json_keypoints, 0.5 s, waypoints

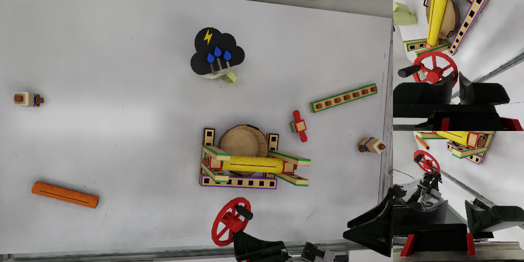R 235 -208 248, -1 68 -73, 10 -72 -68, 47. L 189 6 168, 54 -4 -84, -77 -43 -47, 11. Camera 449 208 702, -5 -17 -98, 4 -99 16
{"right": {"points": [237.0, -290.4, 335.1, 231.9, -184.1, 270.4, 238.7, -232.4, 224.9]}, "left": {"points": [124.6, 10.6, 268.8, 177.0, -1.3, 160.4, 201.1, 12.3, 175.0]}}

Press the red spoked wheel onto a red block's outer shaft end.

{"right": {"points": [213.6, -248.5, 365.8, 219.6, -148.3, 292.0, 206.2, -199.6, 251.5]}, "left": {"points": [96.0, -46.9, 271.5, 156.6, -62.5, 168.7, 173.0, -60.0, 179.9]}}
